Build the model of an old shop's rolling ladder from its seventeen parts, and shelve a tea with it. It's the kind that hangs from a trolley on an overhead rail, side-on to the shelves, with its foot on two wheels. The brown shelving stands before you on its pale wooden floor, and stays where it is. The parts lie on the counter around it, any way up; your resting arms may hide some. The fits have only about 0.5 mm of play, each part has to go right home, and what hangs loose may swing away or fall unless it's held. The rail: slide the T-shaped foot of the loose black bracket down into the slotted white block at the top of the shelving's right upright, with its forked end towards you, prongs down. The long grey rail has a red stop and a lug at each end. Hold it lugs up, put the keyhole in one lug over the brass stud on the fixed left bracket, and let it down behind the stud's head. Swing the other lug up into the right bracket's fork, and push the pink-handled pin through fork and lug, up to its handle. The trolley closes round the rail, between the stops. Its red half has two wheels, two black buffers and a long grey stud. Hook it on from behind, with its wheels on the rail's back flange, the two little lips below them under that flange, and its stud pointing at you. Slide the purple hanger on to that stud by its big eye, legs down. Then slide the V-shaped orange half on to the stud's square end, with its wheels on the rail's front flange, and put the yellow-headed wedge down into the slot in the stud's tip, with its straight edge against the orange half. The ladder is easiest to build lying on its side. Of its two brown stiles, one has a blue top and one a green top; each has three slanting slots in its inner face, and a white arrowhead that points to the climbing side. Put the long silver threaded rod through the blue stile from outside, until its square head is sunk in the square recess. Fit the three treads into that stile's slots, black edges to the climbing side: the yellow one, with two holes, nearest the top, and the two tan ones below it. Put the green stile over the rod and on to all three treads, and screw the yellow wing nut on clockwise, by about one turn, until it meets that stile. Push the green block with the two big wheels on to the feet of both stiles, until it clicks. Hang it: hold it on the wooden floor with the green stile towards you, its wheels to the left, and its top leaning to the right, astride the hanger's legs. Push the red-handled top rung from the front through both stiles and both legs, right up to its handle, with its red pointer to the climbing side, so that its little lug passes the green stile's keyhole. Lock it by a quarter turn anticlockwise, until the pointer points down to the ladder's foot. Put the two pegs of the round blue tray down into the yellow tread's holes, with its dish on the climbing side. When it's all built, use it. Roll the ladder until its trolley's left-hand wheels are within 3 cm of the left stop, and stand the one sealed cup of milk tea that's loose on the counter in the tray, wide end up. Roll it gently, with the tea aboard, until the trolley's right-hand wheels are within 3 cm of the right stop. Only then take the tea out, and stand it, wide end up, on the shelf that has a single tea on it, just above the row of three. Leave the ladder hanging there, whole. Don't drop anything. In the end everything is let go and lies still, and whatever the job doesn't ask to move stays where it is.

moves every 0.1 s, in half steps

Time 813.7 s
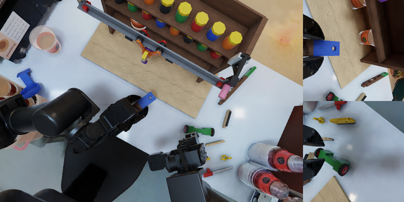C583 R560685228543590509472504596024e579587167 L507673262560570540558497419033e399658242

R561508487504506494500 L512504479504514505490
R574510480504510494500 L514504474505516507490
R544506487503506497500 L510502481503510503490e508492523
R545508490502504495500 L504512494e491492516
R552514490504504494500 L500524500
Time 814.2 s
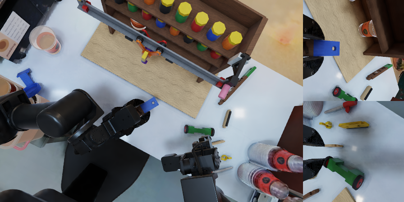C583 R574687225547588509476502597024e579587157 L509676258561570537552500414033e400657245

R555514487504506494500e495516455 L499524498
R542510487e495516462 L499522496
R525506491 L499512498
R517510500 L499506498
R516516503
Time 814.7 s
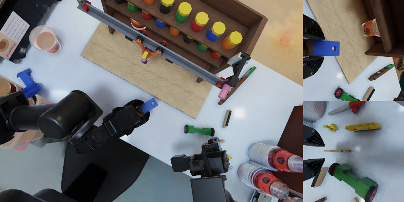C583 R582690224549587510478501598024e579589151 L509679258561570537552500414033e398657244

R513518500
R510516499500502500500
R508512499
R507510502
R505508502
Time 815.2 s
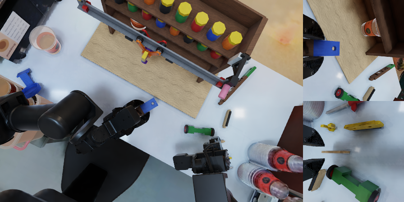C583 R584693223549587509479501598024e579590152 L509679258561570537552500414033e398657244

R507506502
R507506502
R505506502
R503504501
hold
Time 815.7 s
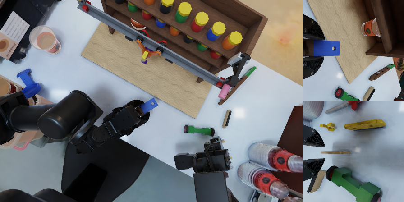C583 R586695223549587509479501598024e579590153 L509679258561570537552500414033e398657244

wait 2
R507516502502500499500 L501500502
R513530502 L501502504498496501490
R517536500 L501502504
R518534502 L503502501500496500490
R516526503 L501508502
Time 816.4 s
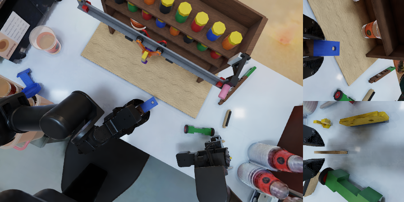C583 R589701224549587510479501598024e579591157 L509680259559571538554500416033e398657244

R513520502 L502516499
R507510502 L499518498
R503504501 L497518499
R499500503502500499476 L497520499
R501498502502500499476 L498522501
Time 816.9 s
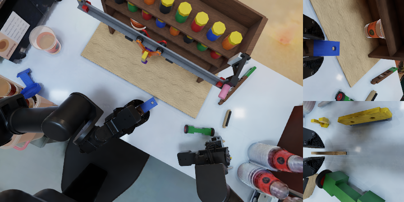C583 R591704224549586510479501598016e579592158 L509684259560571538554500416033e396657243

R499500503503500501484 L499522498
R498500501501500502495 L499522498
R498500501500500500495 L499532498
R498500501500500500495 L498540501
R498488501 L497546499
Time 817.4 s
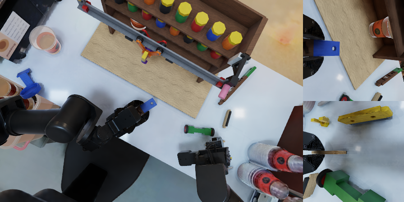C583 R591704224549586511479500598006e579592157 L510692259560570538554500416033e393657242

R497476499 L497546497
R498462501 L497546497
R499456503 L497546497
R499470504 L497528499
R501474504 L499518498
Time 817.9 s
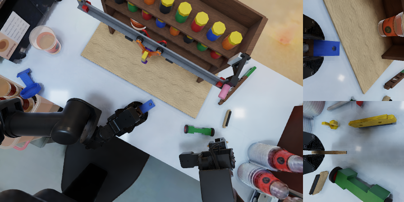C583 R590696224549586510479500598006e579590152 L509702259559571538554500416033e391657241

R500472500 L502514499
R499470503 L499516498
R499480503 L499512498
R499490503 L498512501
R499494503 L500512500
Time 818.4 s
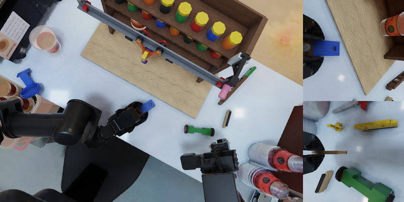C583 R590692224549586510479500598006e578590149 L509705259559571538554500416033e390657241

R499496503 L498512501
L500510500
L500510500
L500510500
L500510500
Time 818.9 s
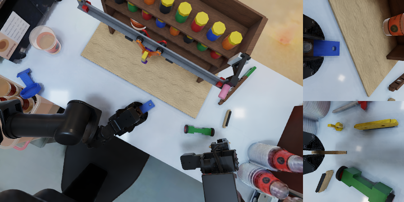C583 R590692224549586511479500598006e578589149 L509707259559571538554500416033e390657241

L500508500
L497504499
L497502499
hold
hold
L499502498498500501518
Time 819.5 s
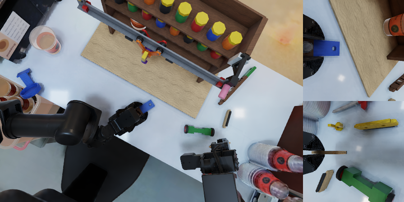C583 R590692224549586511479500598006e578589149 L509708259560571538554500416034e390657241

L500502500498500501518
L500502500500500500516
L500500500500500500507
hold
hold
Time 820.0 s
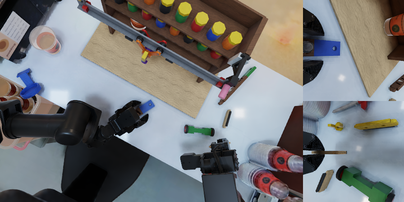C583 R590692224549586511479500598006e578589149 L509708258559571538554500416050e390657240

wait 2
R489500493501504508495 L487484492
R478502485499508515495 L473470484
R466502480502512523495 L469460479
R456502477502516531495 L469458479
R449502482505516532495 L469458479
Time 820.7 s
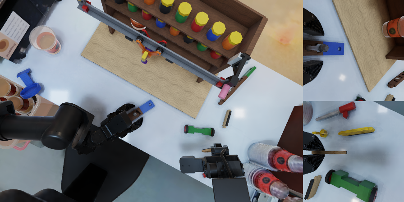C583 R583693219534594506488498599006e577590142 L503701255559571538554500416050e385656240

R446500491507514532495 L467458478
R437502497508512533495 L461458480495500498500
R436502504508512533495 L457458481490502495500
R441504508508510529495 L451458507485500495489
R448502510506510523495 L449456524480498492489e438466509
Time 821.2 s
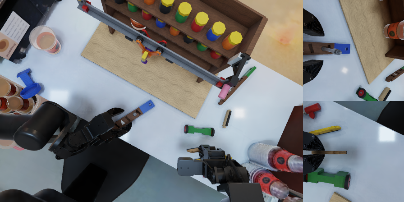C583 R565694219504599510503490599006e574592135 L491690251562573530553490416045e373651241

R450502507505508521495 L450456539482496491492e434460513
R453502510507506521495 L455460546485496495484
R452502508505508521495 L460462554487494494486
R452502508505508521495 L462462562489494493489
R470502506503506514495 L475476543495496498500
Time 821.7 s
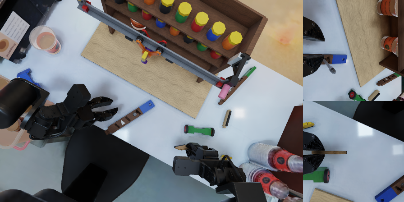C583 R554694221487598516511486598006e574592135 L481682260565573521554475419028e359640246

R468504505503506514495 L475476545495496498495
R457504511504508518495 L472470548488496496500
R450506509503508520495 L464466568490492497500
R468506505503504514495 L476476547495494498500
R461504510504506518495 L489490523
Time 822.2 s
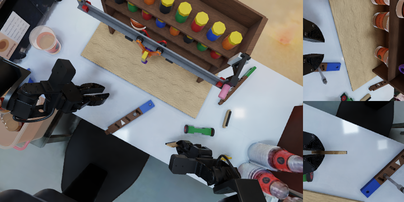C583 R543694225473594522520484597006e575592136 L474675272566573518556468424023e352630251

R440504517505510526495
R451504511503508520495
R453504512503508520495
R442502521504512524495
R452506513502508518495e503512514
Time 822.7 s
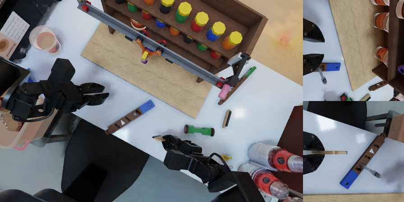C583 R529693230456585530532484593006e576591141 L474675272566573518556468424023e352630251

R450506514503508520495e502516512
R439502519505512526495
R450502515503510520495
R451504517503510520495
R444502526504514524495
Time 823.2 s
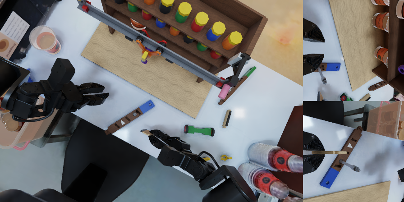C583 R517692236445574538543486589006e577594146 L474675272566573518556468424023e352630251

R455504516500510519495
R455506516501512521495
R445506530504518528495
R462510513500510517495
R469512513499510515495
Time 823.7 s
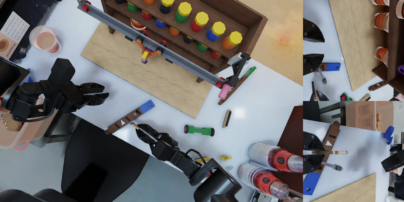C583 R504692243436560548556494583006e578598155 L474675272566573518556468424023e352630251

R463506528502518523495
R469510515499512515495
R480524505498504507495
R484526510499504504495e493528517
R487528505e494528513
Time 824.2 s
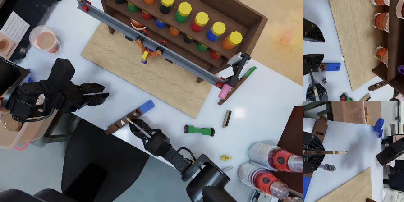C583 R498695247434553553563499578006e578604160 L474675272566573518556468424023e352630251

R491524503
R492522503
R492520503
R494518502
R496514501
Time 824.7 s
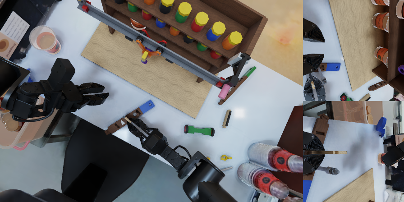C583 R496699247434553553563500578006e577607163 L474675272566573518556468424023e352630251

R496512501
R496512501
R496514501
R498512501
R498508501
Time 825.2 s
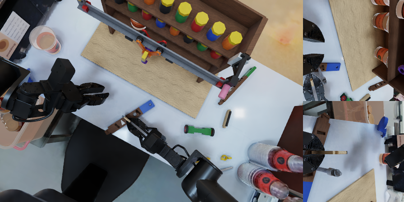C583 R495701248434553553563500578006e576609165 L474675272566573518556468424023e352630251

R500504500
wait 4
R502504499499500503495
R502506499499502504495
R502510499
R500512500
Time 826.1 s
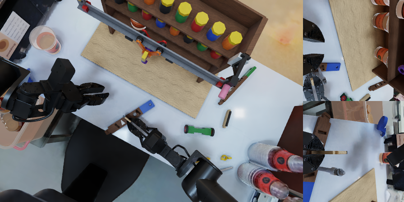C583 R495702248434552554563501577006e576610165 L474675272566573518556468424023e352630251

R498510501
R498510501
R500512500
R500512500
R500508500
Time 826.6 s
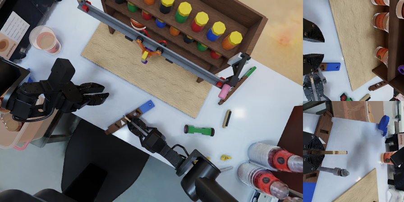C583 R495704248434552554564501577006e575611166 L474675272566573518556468424023e352630251

R500504500
R501504497
R501504497
R501504497
R501504497
R501504497
R499504498
R499504498
R499504498
R499504498
R499504498
R501504497
R499504498500500500514
R499504498500500500510
R500502500500500500507
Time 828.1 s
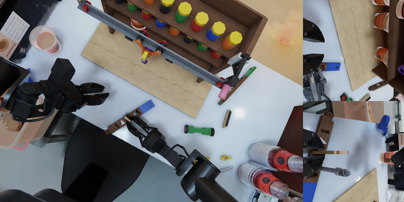C583 R495705248434552554564501577013e575612166 L474675272566573518556468424023e352630251

hold
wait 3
R514490486
R529478475
R541470471
R539466471
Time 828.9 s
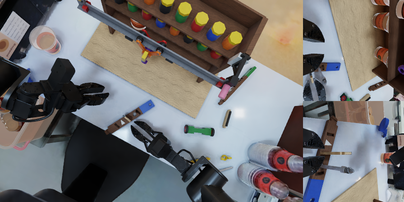C583 R500702244433552554563501577014e576608160 L474675272566573518556468424023e352630251

R541460490504498494500
R544454510507496489500
R556436540512492481500
R567424559516490473500
R572414572519490470509
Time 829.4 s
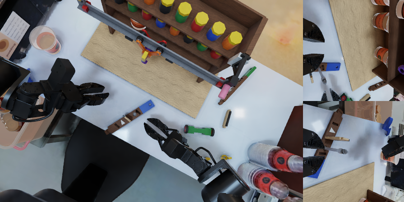C583 R515689248439559553556486581015e578599151 L474675272566573518556468424023e352630251

R571412570519490470509
R571414570521490469509e499480485
R571414570521490469505e499486492
R542446540512494485500
R514478516505500496500
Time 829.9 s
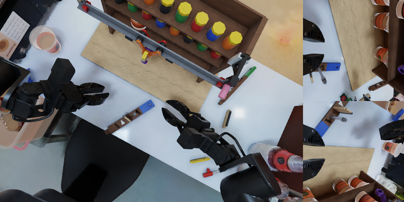C583 R529672262447564556545464582024e578594149 L474675272566573518556468424023e352630251

R503498501
hold
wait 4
R501498502e500500500
R502498506501502502500e501502502
R502498512501506504500e499506503
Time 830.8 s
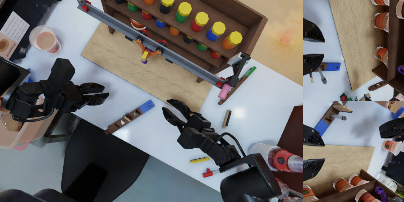C583 R529672262448563558546464581024e578594149 L474675272566573518556468424023e352630251

R504498518500508506500e499510504
R503498520501510508500e499514504
R505500526501514508500e499518503
R507502527501516510500e497522503
R508500529502520512500e496524501
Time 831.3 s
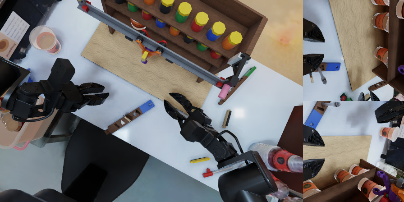C583 R531671269451558565559467574024e578598150 L474675272566573518556468424023e352630251

R516504528500522513500e496526499
R518504528499524515500e495528498
R526508527499528515500e492530496
R533512522499528515500e491532493
R540516518497530516500e490534489
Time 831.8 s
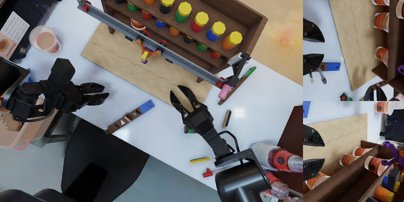C583 R537671275460553575576474559024e576604149 L474675272566573518556468424023e352630251

R549520512495534517500e488534483
R556524503495536517500e486534479
R564530494495536517500e484530474
R571536485493536515500e484528472
R578542475490538514500e482526468
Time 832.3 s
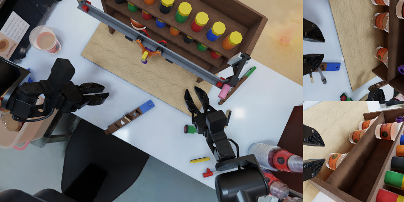C583 R555678275480552583595489529024e572612142 L474675272566573518556468424023e352630251

R583542464489538512500e481522464
R583546454488538513500e480518462
R584546443487538511500e480512460
R584546437488536508500e480508460
R580544432487534507500e480504462
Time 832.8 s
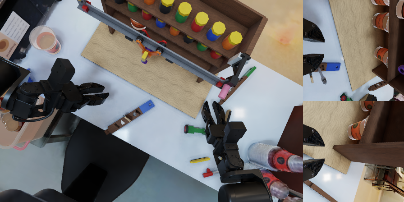C583 R576688263503560580600499497024e568615133 L474675272566573518556468424023e352630251

R576542427485532505500e483502464
R570536427487528505500e484498465
R564530429489526504500e484496467
R556528431489524504500e486494471
R546522439491518503500e488494477
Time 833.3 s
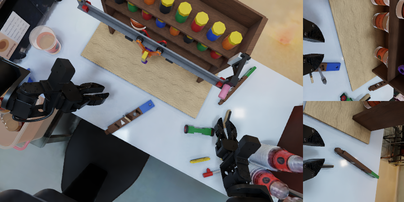C583 R592696245518568571597501474024e564615126 L474675272566573518556468424023e352630251

R538518451492514501500e491494480
R527514463494512500500e493496486
R514508478496508501500e495498491
R505506490e496500495
R501502496
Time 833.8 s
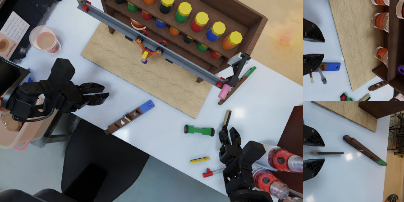C583 R597698239523571567595500467024e563614123 L474675272566573518556468424023e352630251

R501502497
hold
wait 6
R503514508503500501500
R507528514
R509532520
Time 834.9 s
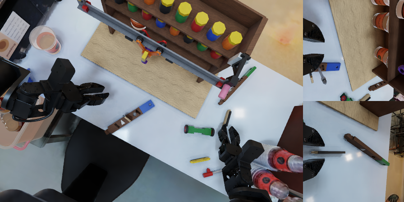C583 R598702240523571567594501467024e563617125 L474675272566573518556468424023e352630251

R509526526
R507518525
R505514520
R504506511502500499476
R501502504502500499476
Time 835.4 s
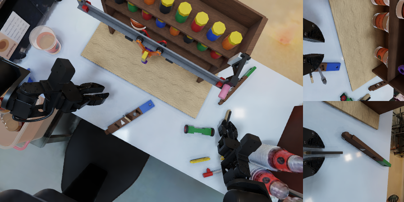C583 R599706245523570567594501467011e562622129 L474675272566573518556468424023e352630251

R502500499500500500484
R500500500500500500495
R500500500500500500495
R500500500500500500495
R500482500
R502464499
R504442501
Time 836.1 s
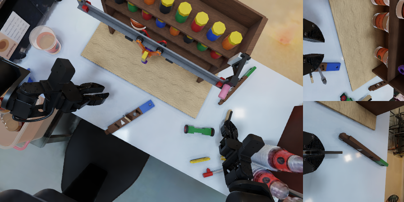C583 R599701245522570567594502467006e563620128 L474675272566573518556468424023e352630251

R502434499
R502458499
R502486499
hold
hold
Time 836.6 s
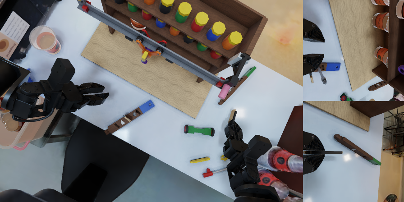C583 R600694245523570568594502467006e565615127 L474675272566573518556468424023e352630251

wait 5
R495496498501500491495
R490492495500500483495
R476488492502500476495
R471484491505500471495
R459486487504498469495
